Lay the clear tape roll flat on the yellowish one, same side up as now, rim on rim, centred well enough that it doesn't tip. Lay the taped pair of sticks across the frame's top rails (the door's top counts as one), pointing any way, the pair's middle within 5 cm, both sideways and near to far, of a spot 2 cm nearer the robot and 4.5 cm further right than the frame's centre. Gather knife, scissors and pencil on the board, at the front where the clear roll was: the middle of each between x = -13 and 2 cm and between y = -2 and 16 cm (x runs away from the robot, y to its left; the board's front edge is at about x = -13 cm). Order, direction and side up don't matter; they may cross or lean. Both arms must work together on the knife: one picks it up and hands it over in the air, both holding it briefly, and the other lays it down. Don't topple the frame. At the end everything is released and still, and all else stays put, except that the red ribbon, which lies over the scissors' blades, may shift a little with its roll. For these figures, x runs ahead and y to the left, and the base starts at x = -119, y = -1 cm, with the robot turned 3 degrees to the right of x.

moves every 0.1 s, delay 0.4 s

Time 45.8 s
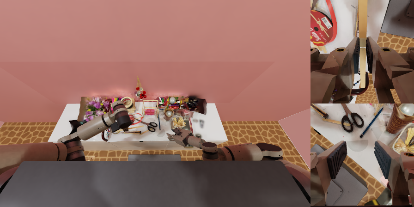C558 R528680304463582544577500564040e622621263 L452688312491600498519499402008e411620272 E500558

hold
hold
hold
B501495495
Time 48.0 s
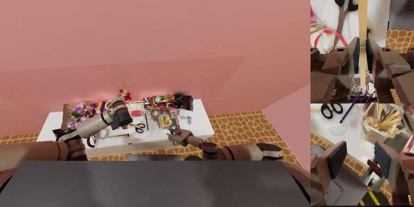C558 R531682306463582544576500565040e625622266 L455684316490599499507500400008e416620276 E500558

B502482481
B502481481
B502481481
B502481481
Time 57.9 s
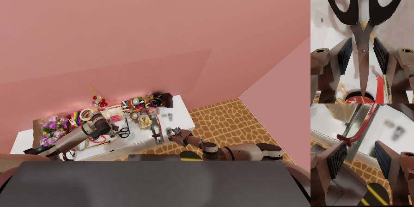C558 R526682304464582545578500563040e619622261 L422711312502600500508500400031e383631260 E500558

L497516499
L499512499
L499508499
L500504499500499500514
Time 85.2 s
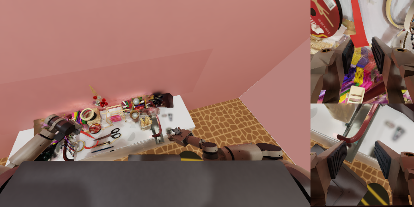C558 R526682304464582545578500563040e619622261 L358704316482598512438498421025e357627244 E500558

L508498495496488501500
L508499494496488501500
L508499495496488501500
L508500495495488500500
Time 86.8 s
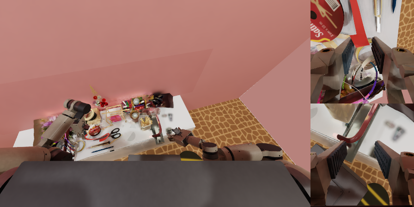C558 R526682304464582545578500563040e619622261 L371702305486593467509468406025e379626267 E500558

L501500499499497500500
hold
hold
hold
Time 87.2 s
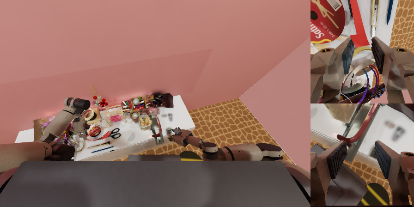C558 R526682304464582545578500563040e619622261 L374702303493592461522463410025e381624271 E500558

L500500501500500500514
L500500500500500500514
L500500500500500500509
hold
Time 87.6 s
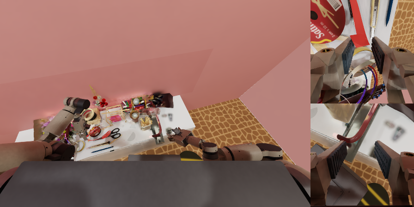C558 R526682304464582545578500563040e619622261 L374702303493591460524463410025e381623271 E500558

hold
hold
hold
L499494501503499499500
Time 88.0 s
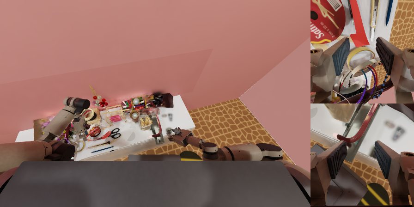C558 R526682304464582545578500563040e619622261 L374702303493591460524462410037e381623271 E500558

L498488501507497499500
L497484500511495499500
L496480499513493499500
L501486492513493499495
L506494486514493500495
L509500481513493500492
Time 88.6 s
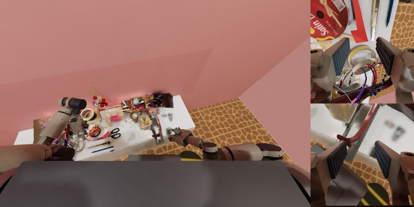C558 R526682304464582545578500563040e619622261 L373698304496594467526470408037e381626266 E500558

L510503478512493500492
L508503483508495500494
L505503488504497500500
L502501495
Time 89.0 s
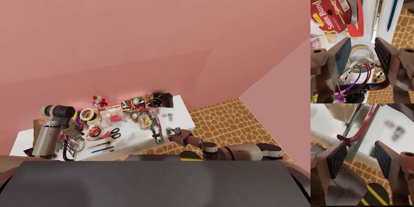C558 R526682304464582545578500563040e619622261 L374693301500599488536489407033e383632250 E500558

L501501498
hold
hold
L500504500500501500474
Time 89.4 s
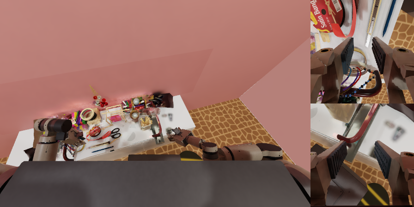C558 R526682304464582545578500563040e619622261 L377694295500600500543500409026e387635236 E500558

L500509501500501500474
L500511500500500500486
L500512500
L498512503e506500502
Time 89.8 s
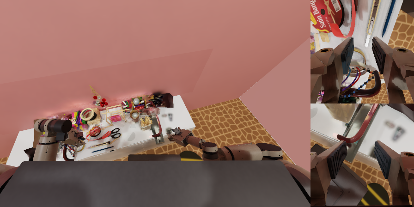C558 R526682304464582545578500563040e619622261 L377694295500600500542500409020e387636235 E500558

L497511505e505500505
L496508509
L494505511
L493504512
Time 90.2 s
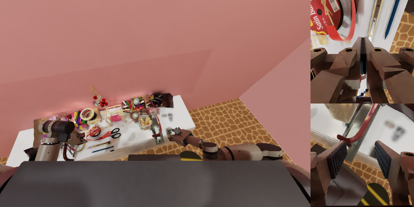C558 R526682304464582545578500563040e619622261 L377699295500600500542500409000e387636234 E500558

L493504512
L493505512
L494506512
L494507511
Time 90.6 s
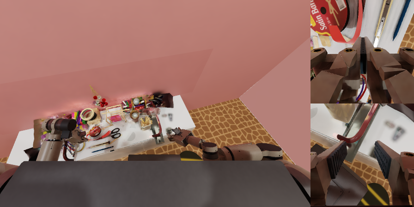C558 R526682304464582545578500563040e619622261 L375703299500600500542500409000e387635238 E500558

L494507510
L494507509
L495507509
L496506507
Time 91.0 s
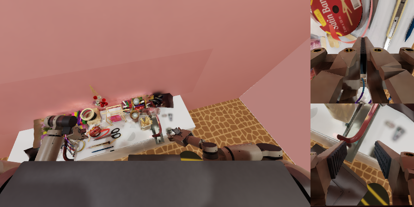C558 R526682304464582545578500563040e619622261 L372705305500600500542500409000e385634242 E500558

L497506505
L498505504
L498504503
L499503502
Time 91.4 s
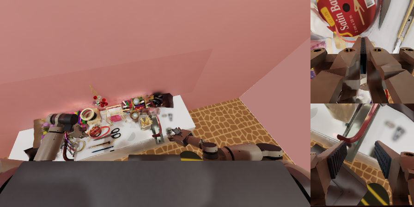C558 R526682304464582545578500563040e619622261 L370709309500600500542500409000e383633246 E500558

hold
hold
hold
L498496497500498500520
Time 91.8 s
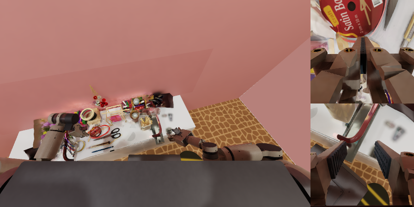C558 R526682304464582545578500563040e619622261 L369711310500600500542500409000e382633247 E500558

L497492495500495500520
L499497494500486500515
L500501494500478500500
L501502493500475500500
L501503494500473500500
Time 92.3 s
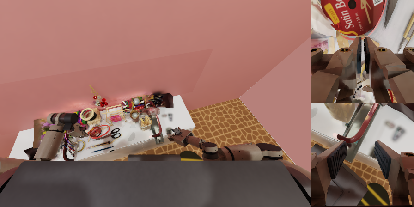C558 R526682304464582545578500563040e619622261 L369709310500600500545500410010e383633247 E500558

L501503494500474500500
L501503494500474499500
L501503494500474499500
L501502494500475500500
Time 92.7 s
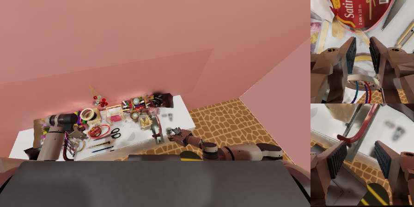C558 R526682304464582545578500563040e619622261 L368710307500600500572500431019e389634246 E500558

L501502495500480500500
L501502496500485500500
L501501497500489500500
L501501498500492500500
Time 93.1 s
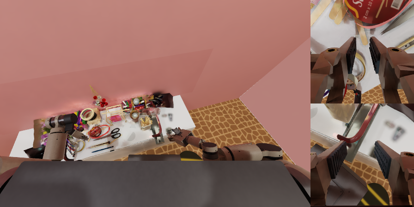C558 R526682304464582545578500563040e619622261 L368711304500600500594500466019e396633246 E500558

L500501500500496500500e497501498
Le495501498
hold
hold
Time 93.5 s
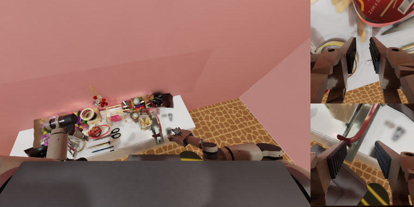C558 R526682304464582545578500563040e619622261 L368711302500600500599500487019e400633247 E500558

hold
L500506499500500500490
L501512499500500500490
L501513499500500500494
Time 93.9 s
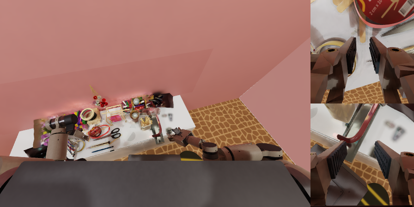C558 R526682304464582545578500563040e619622261 L368712303500600500599500489019e399633246 E500558

L500512499
L500510500
L500509500
L500505500
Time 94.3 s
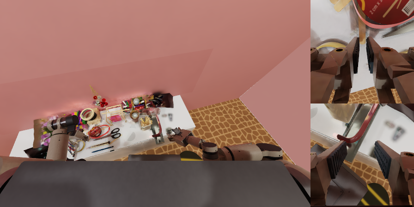C558 R526682304464582545578500563040e619622261 L368715302500600500599500489009e399633246 E500558

hold
hold
hold
hold
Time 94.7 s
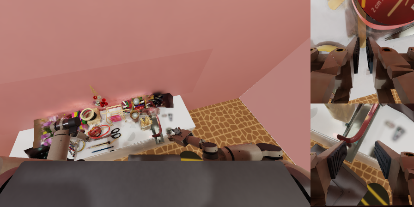C558 R526682304464582545578500563040e619622261 L368719302500600500599500489009e398633245 E500558

L500501500
hold
hold
L500501500
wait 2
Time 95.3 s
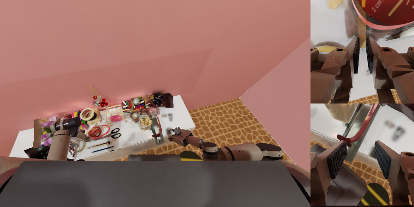C558 R526682304464582545578500563040e619622261 L368719302500600500599500489009e398633245 E500558

L500501500
hold
L500501500
hold
L500501500
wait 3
L500499500
L500498500
hold
hold
L500501500
hold
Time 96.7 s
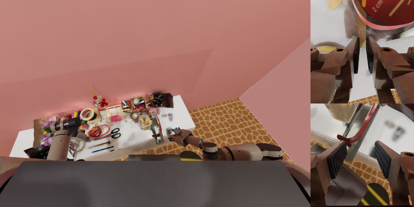C558 R526682304464582545578500563040e619622261 L368720302500600500599500489009e398633245 E500558

hold
hold
hold
hold
L500501500
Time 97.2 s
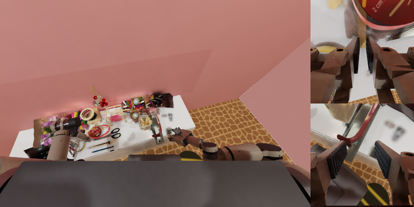C558 R526682304464582545578500563040e619622261 L368720302500600500599500489009e398633245 E500558

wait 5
L500500500500500500495
L500500500500500500495
L500500500500500500495
hold
hold
hold
L500500500500500500507
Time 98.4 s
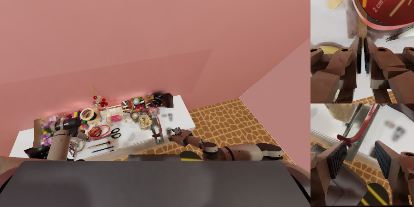C558 R526682304464582545578500563040e619622261 L368720302500600500599500489003e398633245 E500558

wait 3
L500499500500502500500
L499499501500503500500
L497499503500506500500
L497499503500510500500
L496500504500512500500
L495500504500514500500
L495499505500514500500
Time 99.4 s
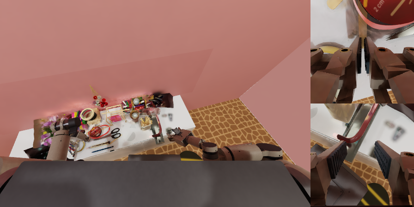C558 R526682304464582545578500563040e619622261 L368720302500600500599500486003e397634245 E500558

L495500505500514500500
L495500505500515500500
L495499505500515500500
L495499505500514501500
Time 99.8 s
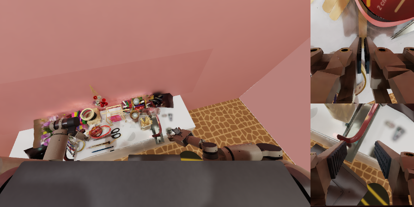C558 R526682304464582545578500563040e619622261 L366720304500600500594500467003e393634246 E500558

L496500505500514501500
L496500506500515500500
L496499506500515500500
L496499506500514500500
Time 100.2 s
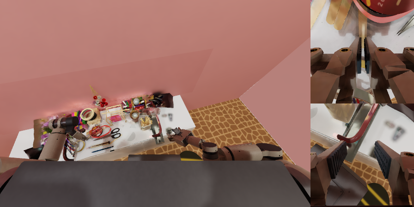C558 R526682304464582545578500563040e619622261 L364720306500600500585500447003e387633247 E500558

L496500506500514500500
L496500506500514500500
L497499506500514500500
L498499504500510500500
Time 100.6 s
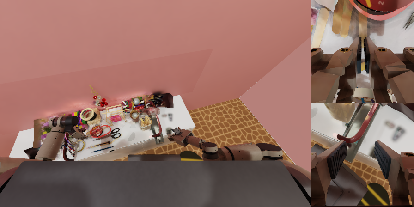C558 R526682304464582545578500563040e619622261 L363720309500600500571500429003e382633248 E500558

L498500502500506500500
L499500501500503500514
L500499501500501500508
hold
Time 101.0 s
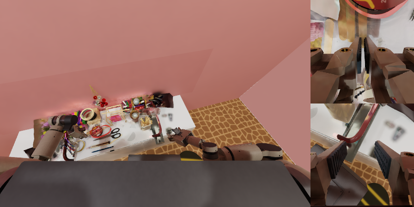C558 R526682304464582545578500563040e619622261 L361720311500600500555500416003e378632249 E500558

hold
hold
hold
hold
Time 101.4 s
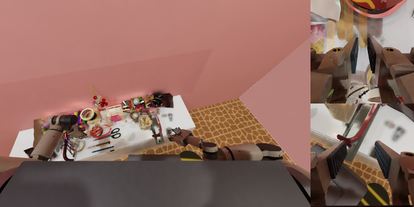C558 R526682304464582545578500563040e619622261 L361720312500600500552500415012e377631250 E500558

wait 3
L500493500
L500487500
L500475497501496499500
L500463495501492499500
L500474491503485498540
L499487485504478496540
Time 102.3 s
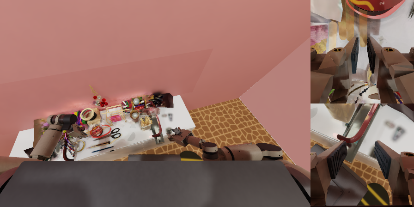C558 R526682304464582545578500563040e619622261 L361717312500600500551500414012e377631249 E500558

L498494481504476495536
L500498483505476496517
L500499482505476497506
L499499482505476497500
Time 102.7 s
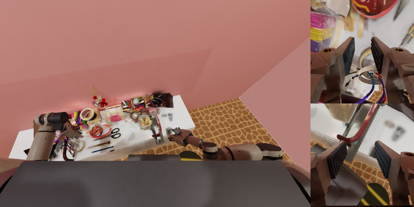C558 R526682304464582545578500563040e619622261 L361705308503600503566500425033e380633245 E500558

L499499482505476498500
L499499482505476498500
L500500482505477498500
L499499483505478499500
